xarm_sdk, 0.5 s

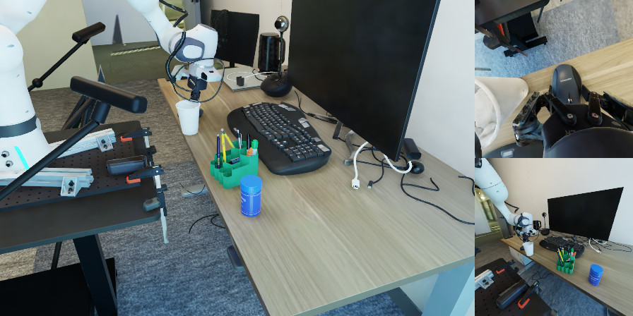R 531 298 17, -21 5 -98, 27 96 -1, 70. Camera 335 -1006 599, 24 82 -52, 96 -28 0
arm.set_servo_cartesian([531.3, 298.5, 17.4, -179.2, -12.7, 164.3])
arm.set_gripper_position(675)

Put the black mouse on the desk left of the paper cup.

arm.set_servo_cartesian([537.8, 301.5, 10.0, -179.6, -12.5, 164.5])
arm.set_gripper_position(291)
